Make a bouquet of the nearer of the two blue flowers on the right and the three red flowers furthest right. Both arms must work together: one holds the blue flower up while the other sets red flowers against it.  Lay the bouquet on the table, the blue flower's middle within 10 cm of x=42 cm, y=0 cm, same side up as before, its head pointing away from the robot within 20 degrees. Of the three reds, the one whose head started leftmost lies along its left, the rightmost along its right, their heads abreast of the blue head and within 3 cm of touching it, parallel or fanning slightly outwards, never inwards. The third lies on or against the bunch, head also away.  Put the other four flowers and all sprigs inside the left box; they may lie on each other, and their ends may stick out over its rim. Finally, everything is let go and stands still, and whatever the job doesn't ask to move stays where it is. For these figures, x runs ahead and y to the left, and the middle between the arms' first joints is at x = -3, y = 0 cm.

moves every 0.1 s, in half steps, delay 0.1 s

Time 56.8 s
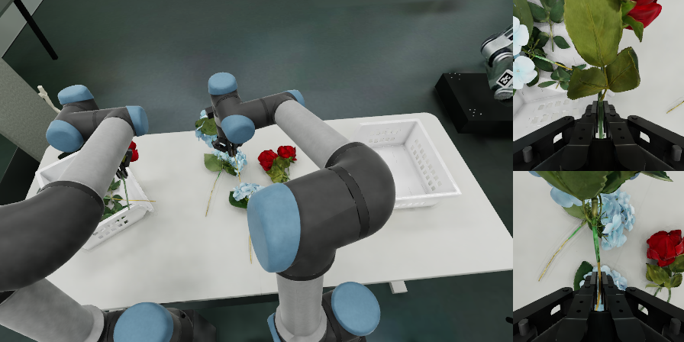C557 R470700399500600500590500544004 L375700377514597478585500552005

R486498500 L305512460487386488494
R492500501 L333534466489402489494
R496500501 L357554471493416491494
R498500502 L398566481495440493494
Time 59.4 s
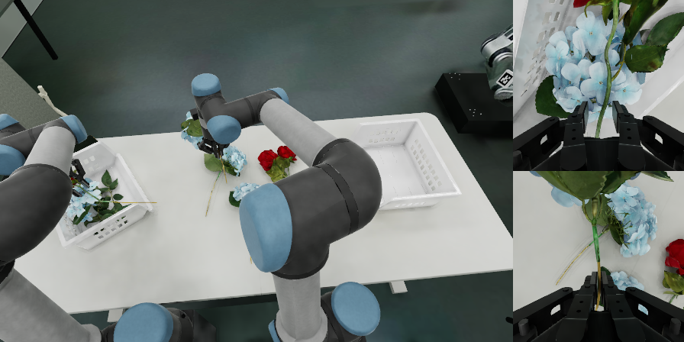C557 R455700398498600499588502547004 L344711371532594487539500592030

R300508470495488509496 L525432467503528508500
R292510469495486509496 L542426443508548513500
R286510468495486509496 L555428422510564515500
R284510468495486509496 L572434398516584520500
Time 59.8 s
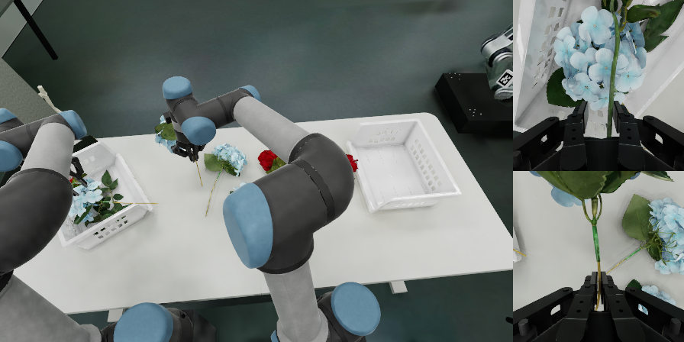C557 R432701395494600497586506551004 L347703366527595484550500586030

R283510466495486509496 L584442380519598521500
R283510466495486509496 L594452367523608521500
R283512466493486507496 L599462360528614520500
R285516466493486507496 L594472365528610518500
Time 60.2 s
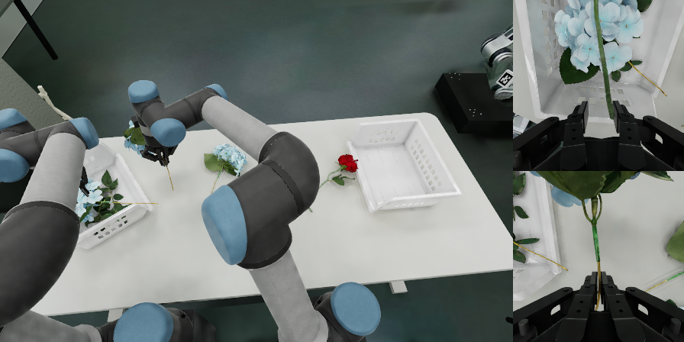C557 R406702391491599494582511556004 L357696352512598484580499559030

R287518464493486507496 L589478373528604514500
R299534466493486507496 L579484389527592510500
R309550467495488507496 L569488402523582507500
R334576470495490507496 L557490421520566505500
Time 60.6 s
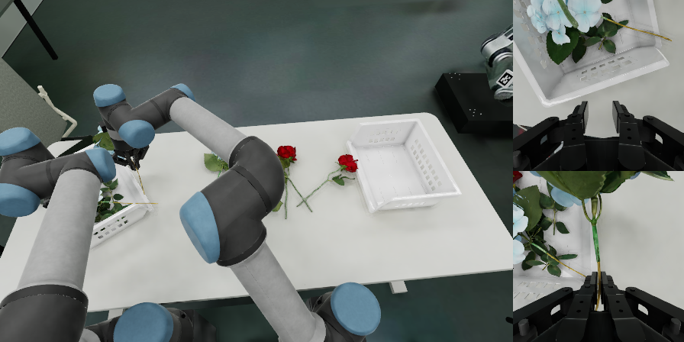C557 R382704388488599491579515560004 L368694337503600493598499521030

R358598473495492505496 L545492435516554504500
R394614478497494504496 L530496456512536502500
R421624484498494502496 L520498472508522501500
R451614488 L510500485504512501500
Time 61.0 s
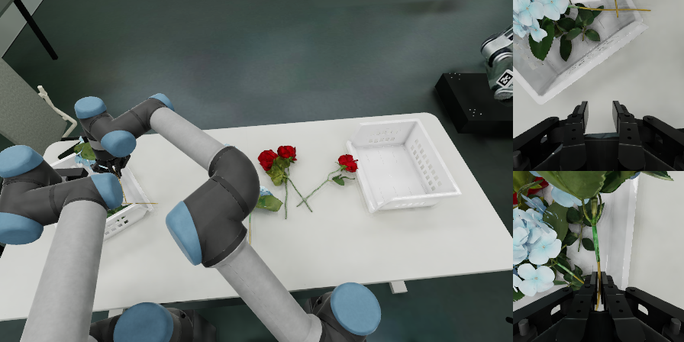C557 R366716385486598489576518562004 L373693330500600499600500501030

R469602492 L507500493502506500500
R483574494 L504500497
R489550494
R493530495
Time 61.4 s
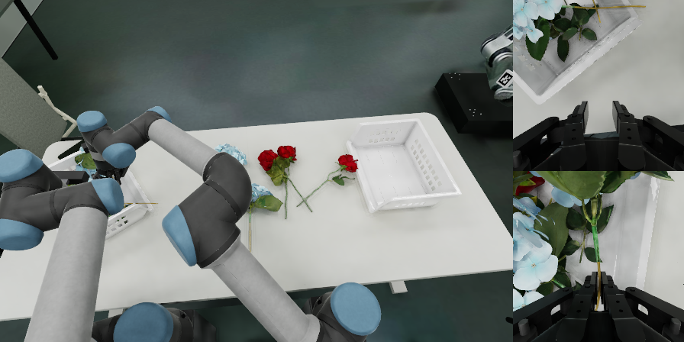C557 R363726385486598489576518563004 L373692329500600499600500499030

R495518495
R497512494
R497510494
R497508496
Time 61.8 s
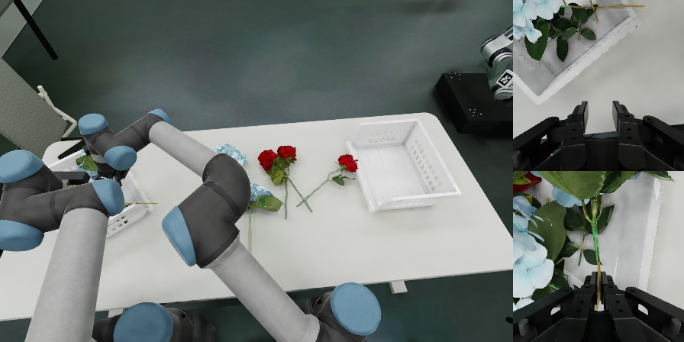C557 R363728385486598489576518563004 L374693329500600500600500498030

R499506496
R498504498
hold
hold
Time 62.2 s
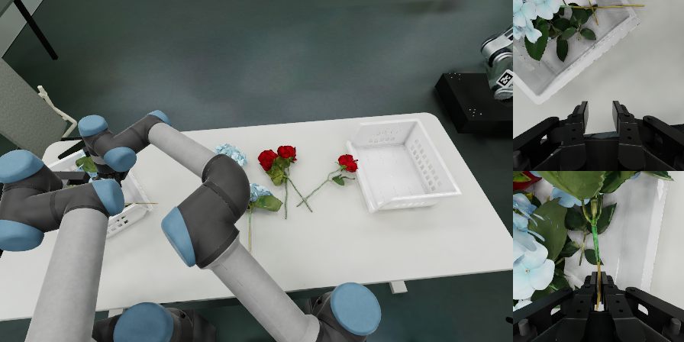C557 R362729384486598488576518563004 L374693329500600500600500498030

hold
hold
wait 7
R502498500500500502526
R502498500500500502526
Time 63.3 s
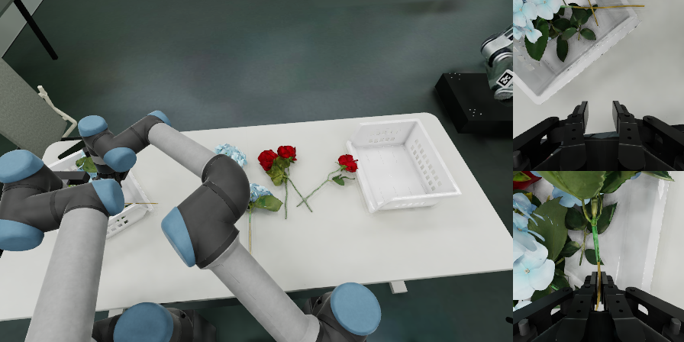C557 R362729384486598488576518563004 L374693329500600500600500498030

R502496500500500502526
R502496502500500500526
R508476501500502500520
R512458500500502500505
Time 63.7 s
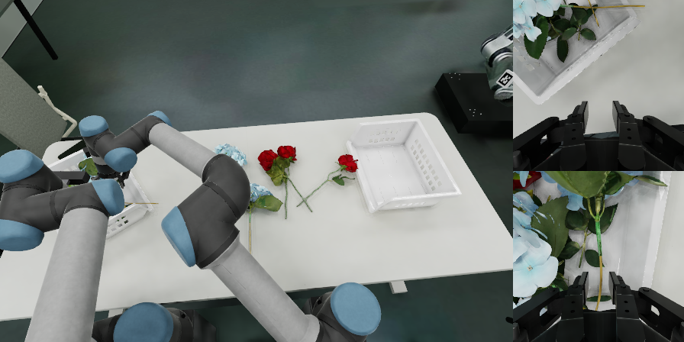C557 R362729384486598488575518563030 L374693329500600500600500498030

R541438495502504498500
R568422491502506498500
R611418482503510496500
R645418475503514496500
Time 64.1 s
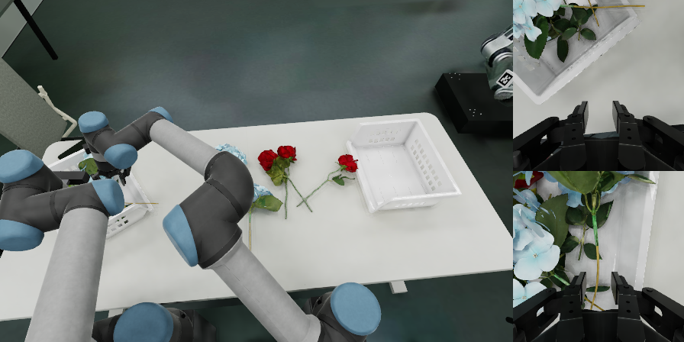C557 R367722383486598489577518562030 L374693329500600500600500498030

R676426469504518497500
R696436465505520495500
R711448463505520495500
R717456460505520495500
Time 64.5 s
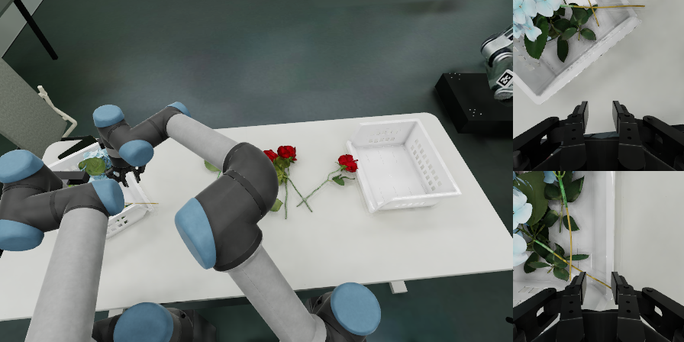C557 R388713380487599491581516556030 L374693329500600500600500498030

R721462458505520495500 L513504512500502500500
R723466459505520495500 L527508524500504500500
R723468459505522493500 L552514547500506500500
R723468459505522493500 L572520564500508500500
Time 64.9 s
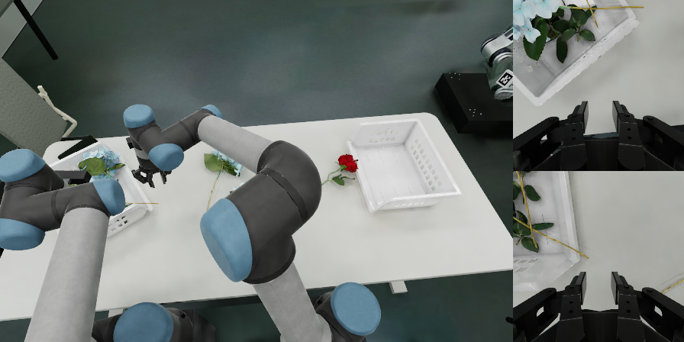C557 R414709375489599494586513549030 L375693331500600500600500498030

R723468459503522492500 L599526588500512500500
R723468459503522492500 L619532604500514500500
R721470458503520494500 L638536619500516500500
R721470458503520494500 L649540628500518500500
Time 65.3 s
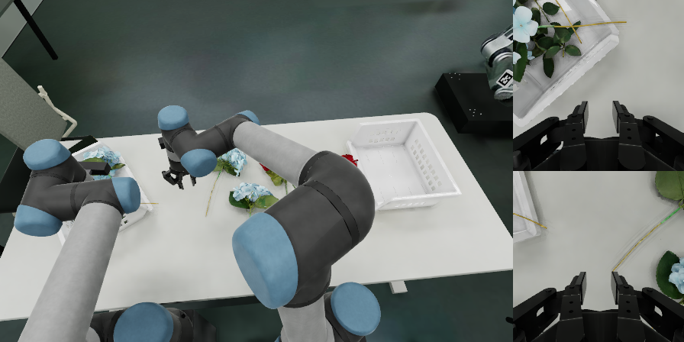C557 R441705371491600496591509541030 L387696342500600500600500493030

R721470458503520494500 L656540633500518500500
R721472458503520492500 L659540638500518500500
R722472456503522492500 L661540640500518500500
R722472456503522492500 L663540640500518500500
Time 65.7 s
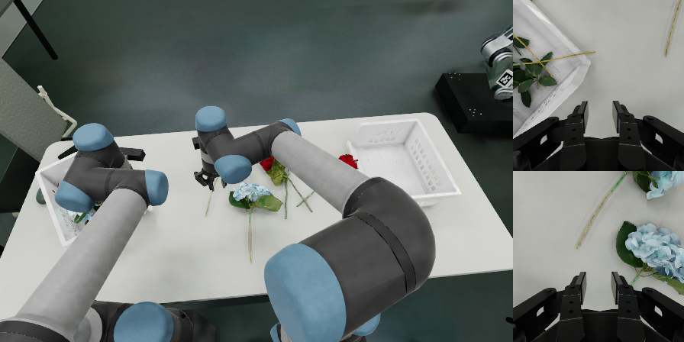C557 R467701366494600498594507534030 L405701358500600499599500486030

R722472454503522492500 L663540642500518500500
R722472454501520492500 L665542643500518500500
R718472456501520492500 L665542643500518500500
R714474455501520492500 L665542641500518500500
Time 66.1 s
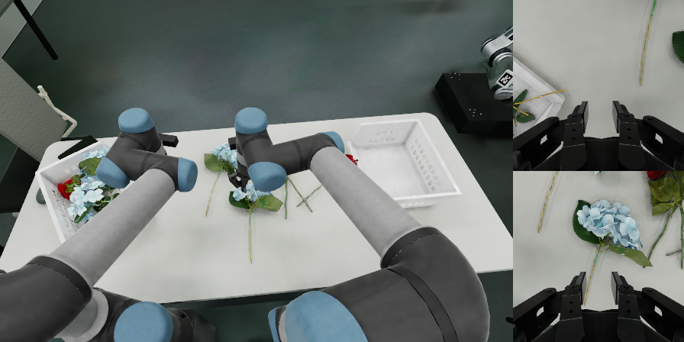C557 R494697362496600499597504525030 L424705375500600499598500478030

R695476459501518494500 L658552636500518500500
R676478463501516494500 L651560629500516500500
R643484468501514496500 L622580603500514500500
R617486473501512496500 L596596581500510500500
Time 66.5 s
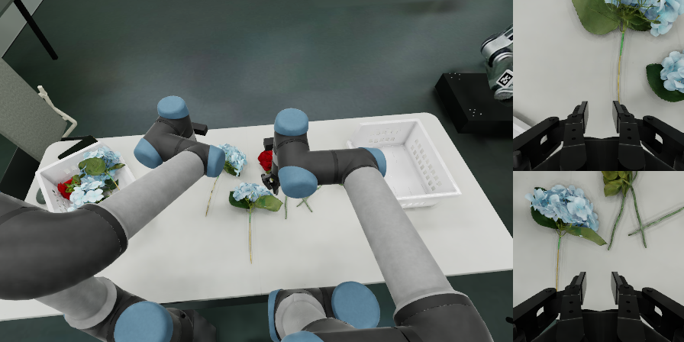C557 R517694357499600500598501518030 L442711391500600499596500472030

R579492480501508496500 L564596553502508500500
R550496486 L540592531
R527498491 L524568517
R515500494 L513546508
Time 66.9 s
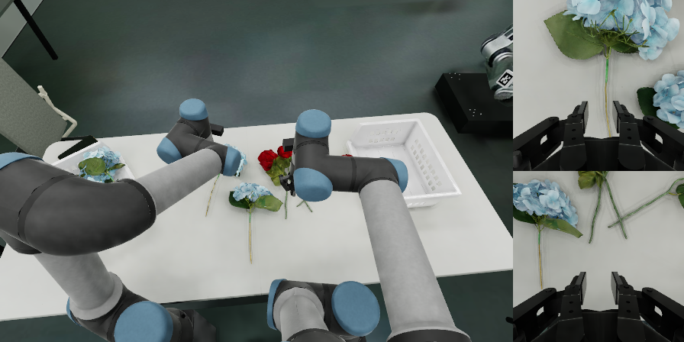C557 R526693355500600501599500515030 L449722397500600500595500469030

R507502495 L508526503
R504502497 L504514501
L502508498
L500506498
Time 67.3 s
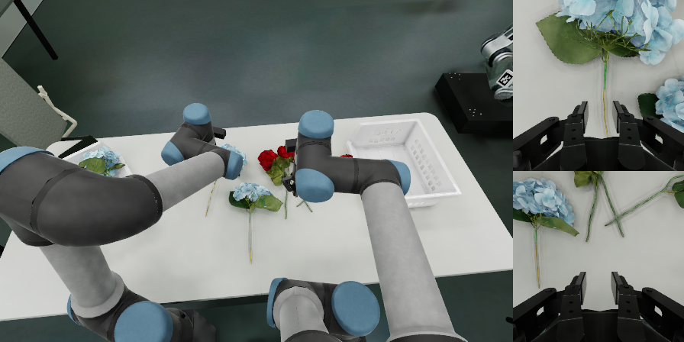C557 R527693355500600501599499514030 L450725398500600500595500469030

hold
hold
hold
hold
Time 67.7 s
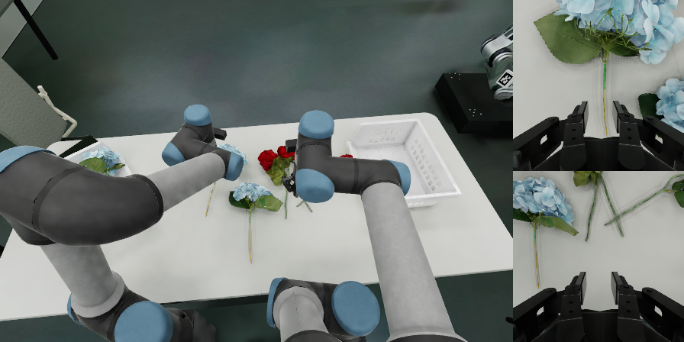C557 R527693355501600501599499514030 L450726397500600500595500468030

hold
L507516505
L515534508
L515564510
L515586508
L509590505
L506588503
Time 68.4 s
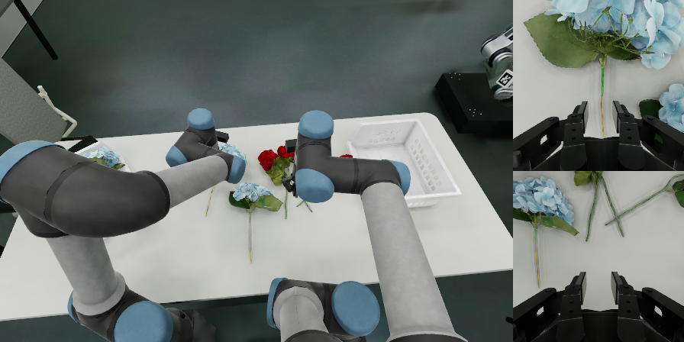C557 R527693355500600500599499514030 L452734398500600500595500468030

L504566503
L502544500
L500524500
L500512500
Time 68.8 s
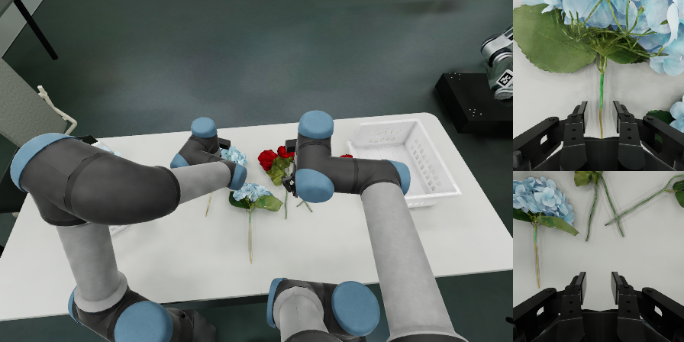C557 R527693355500600501599499514030 L452741399500600500595500468030

L500506500
hold
hold
hold
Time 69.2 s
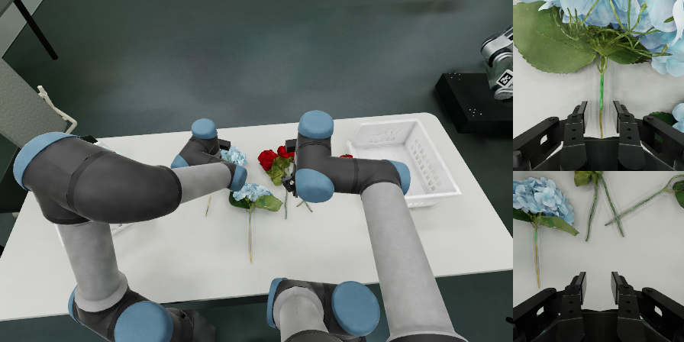C557 R527693355500600501599499514030 L452742399500600500595500468030

hold
hold
L500498500498500500470
L500498500498500500470
L500498500500500500470
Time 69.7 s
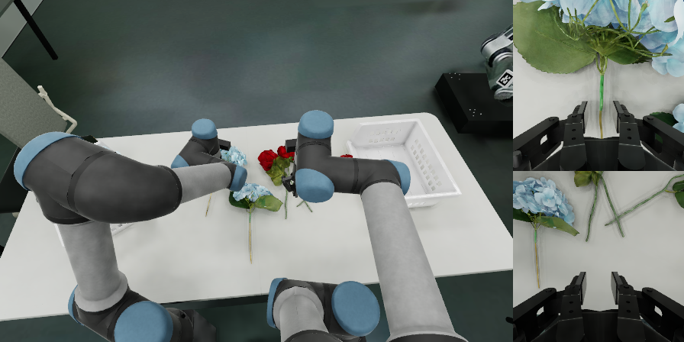C557 R527693355500600501599499514030 L452742399500600500595500468030

hold
L500498502500500500479
L500498502500500500494
R484508500 L494480499500504500500
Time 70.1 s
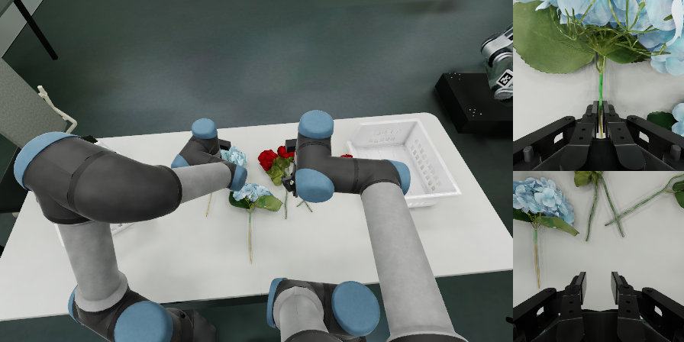C557 R527693355500600501599499514030 L452742399500600499595500468004

R467516502500502500500 L490464499500508500500
R441530502498506500500 L470442496498524500500
R417542501498508500500 L453424492496538501496
R389558502498510500500 L423412488494562503496
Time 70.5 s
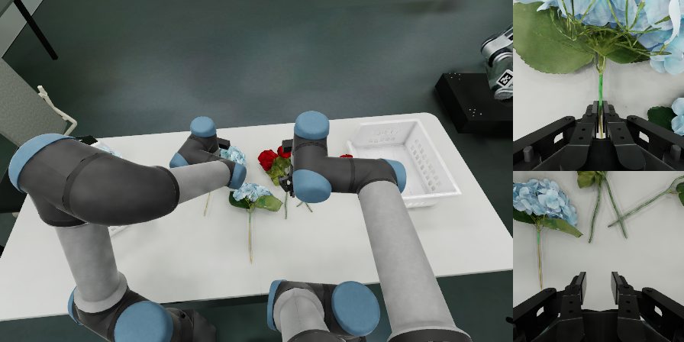C557 R523694356500600501599499513030 L450738398499600498593500463004

R367572503498512500500 L401406483493580505496
R346582502500514500500 L372404477491602507496
R332590502500516500500 L350402472491620509496
R337602501500516500500 L334404470491632511496
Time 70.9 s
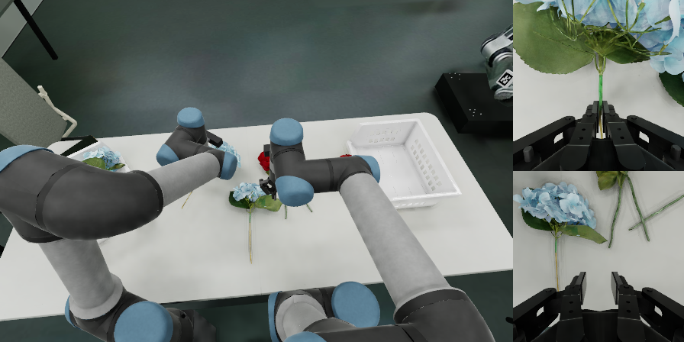C557 R506702357500600501600500508030 L438728396496600495574500433004

R345612498498514500500 L323406469492642513496
R377618498500510500500 L317408468494646515496
R407622498500508500500 L315410466496648518496
R442610496 L311412465499650520496
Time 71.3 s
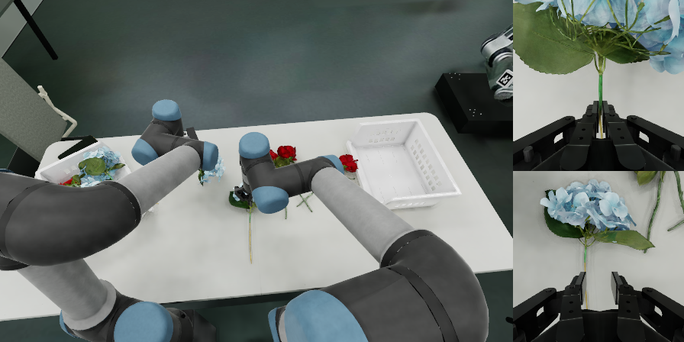C557 R489715357500600501600500502030 L417717393488599497525500403004

R466598496 L309412463501652520496
R483570494 L307412463503654521496
R493546495 L305410462508656519496
R497528494 L301410462510660519496
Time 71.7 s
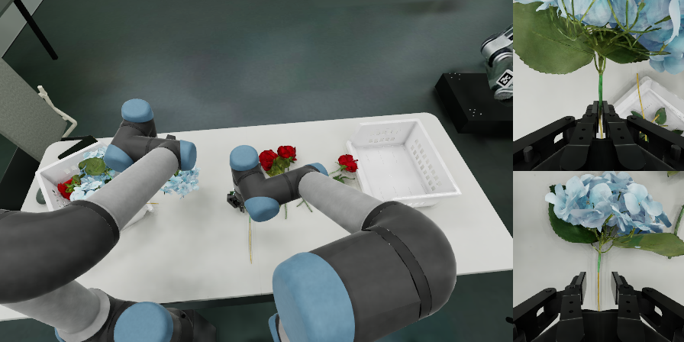C557 R485726357500600501600500501030 L396708389483598506468500405004

R499516494 L297408461514664518496
R499510494 L293418461516668516496
R501506494 L287428460520674515496
R501506494 L294462459521670513496
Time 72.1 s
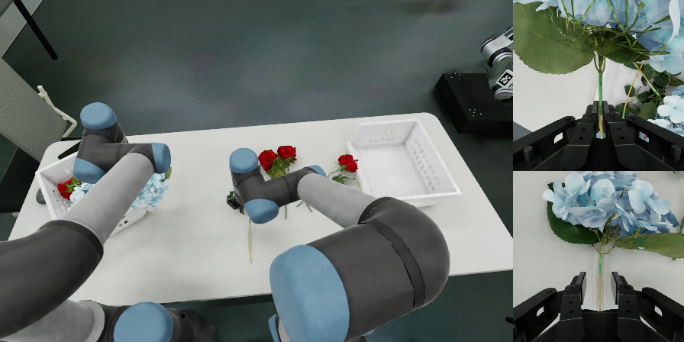C557 R485727357500600501600500501030 L378700386485597518425501434004

R501504496 L298494459523666511496
L325534465521644509496
L351572470521622509496
L384590477517592506496
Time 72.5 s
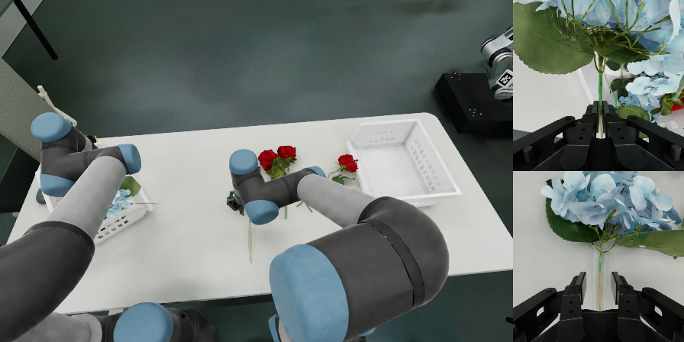C557 R485728356500600500600500501030 L361700383495596529402502478004

L419596483513564506496
L453576488510538503496
L477550491504520503496
L489530494502508500496
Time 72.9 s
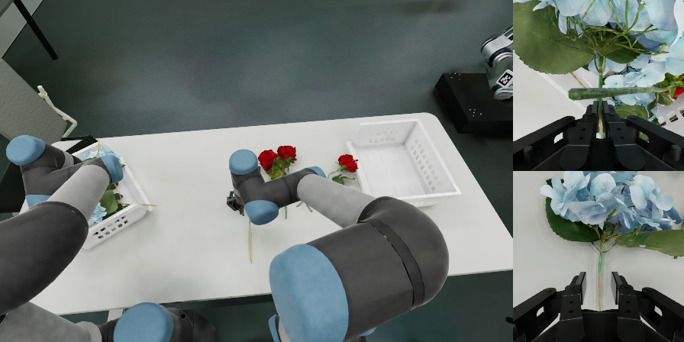C557 R485728356500600500600500501030 L351710381502594534400500504004

L497516496
L498510498
L500506498
L500504498
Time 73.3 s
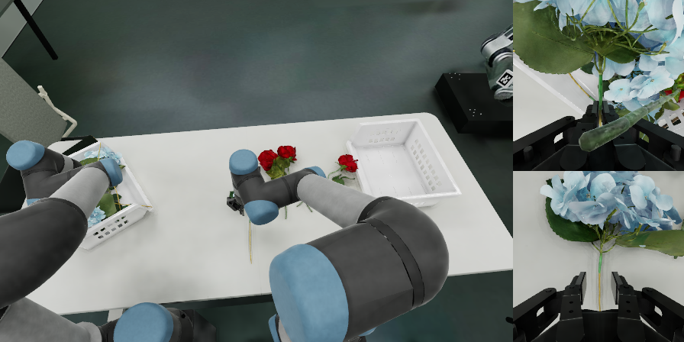C557 R485728356500600500600500501030 L351711381502594535400500506004

hold
hold
hold
hold
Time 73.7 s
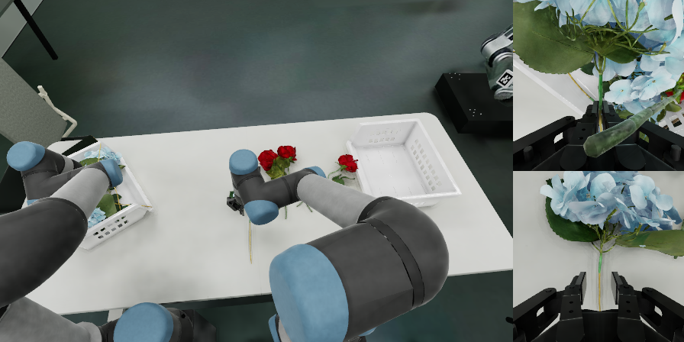C557 R485728356500600500600500501030 L351712381502594535400500506004

hold
hold
hold
hold
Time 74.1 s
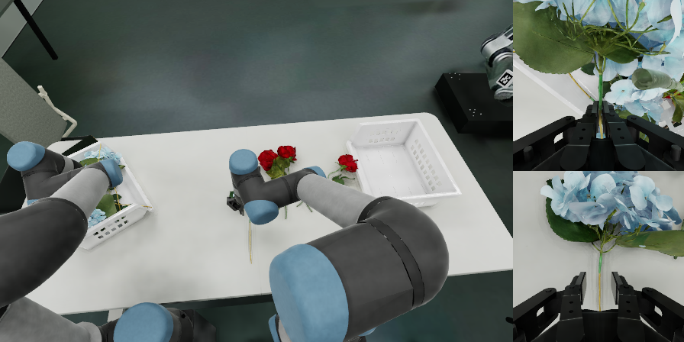C557 R485728356500600500600500501030 L351712380502594535400500506004

hold
R502518500500498500500 L500498500500500500526
R502540500500496500500 L500498500500500500526
R502566500 L500498500500500500526
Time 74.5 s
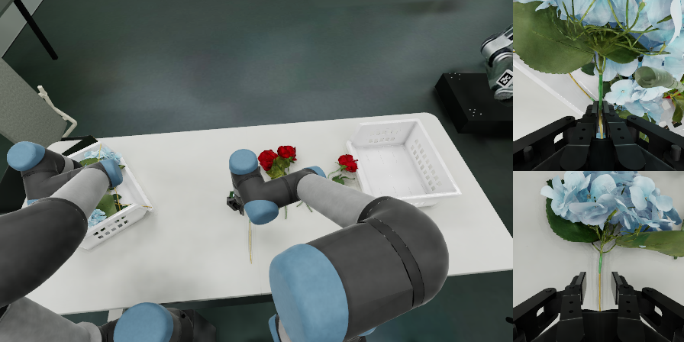C557 R485728357500600501600500501030 L351712380502594534400500505004

R502590498 L500496502500500500526
R502594498 L500478500500500502519
R503592496 L500460500
R503568496 L501426494
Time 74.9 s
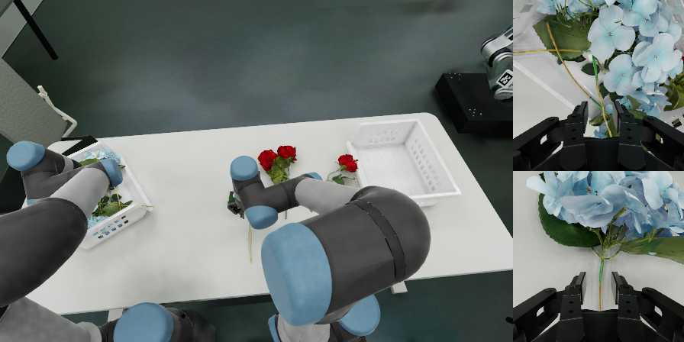C557 R485738357500600501600500503030 L351711380502594534400500505030

R503546496 L502400488498502502500
R503528496 L507370465494502501500
R503516496 L510350441490502501500
R503510496 L515358397482500502500
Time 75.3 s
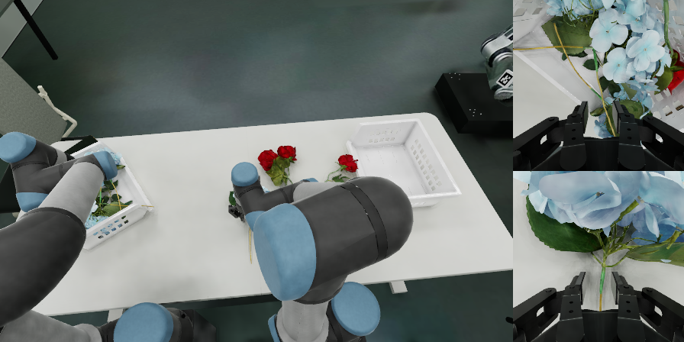C557 R485743357500600501600500503030 L351699378502595532400500506030

R503506496 L520372361476500501500
R503504496 L525408328469500502500
L529440306463500503500
L530474298463500503500
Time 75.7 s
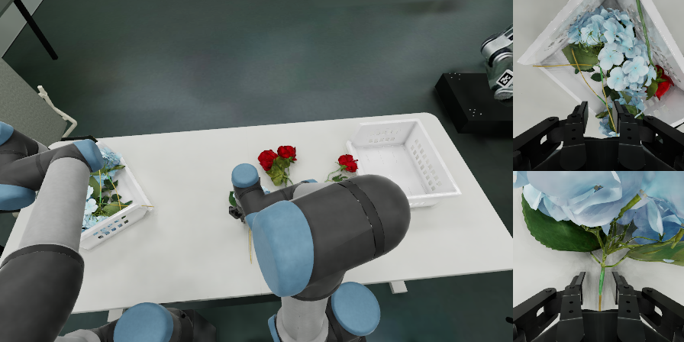C557 R485744357500600500600500503030 L354685361502597522400500506030

L531500294461500503500
L526524316466500502500
L523542338469500502500
L518556381478500501500
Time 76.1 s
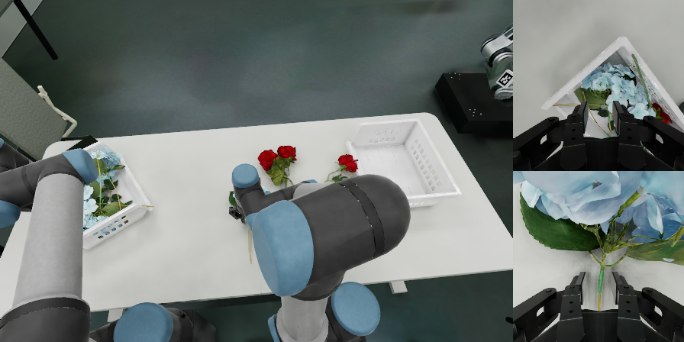C557 R485744356500600500600500503030 L357685338501600507400500505030

L513564417486502502500
L506550450492502501500
L504536472
L502522484
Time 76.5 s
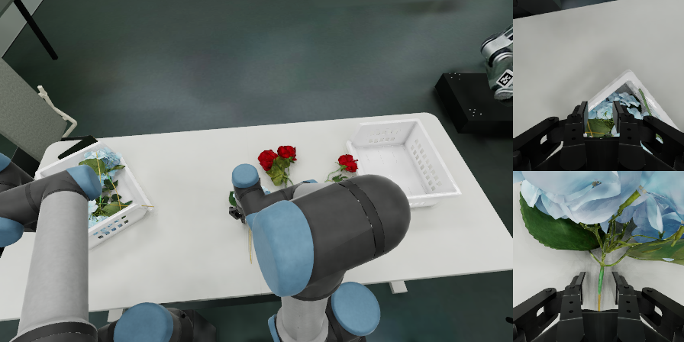C557 R485744356500600500600500503030 L359691329500600501400500506030

L501512492
L499506496
L498504498
hold
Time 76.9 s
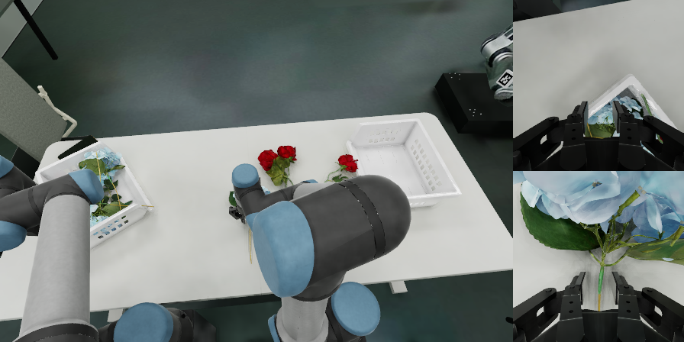C557 R485744356500600500600500503030 L359693328500600501400500506030

hold
hold
hold
hold
R500500500500500500470
